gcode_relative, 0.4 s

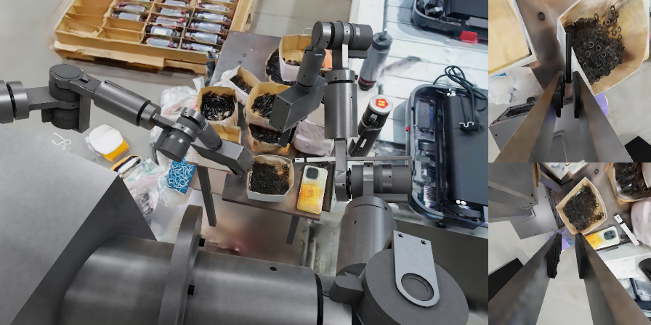R 472 -222 246, -29 6 -95, 91 -29 -30, 17. L 418 -101 83, 19 -29 -94, -13 -95 27, 9. Camera -103 -368 1079, 48 22 -85, 42 -91 -1

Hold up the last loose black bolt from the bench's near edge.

T1 G91 G1 X0.0 Y0.0 Z0.0 A0.0 B0.0 C0.0 S17.2
T2 G91 G1 X2.9 Y-0.6 Z-0.1 A-0.4 B-0.2 C-0.4 S3.7
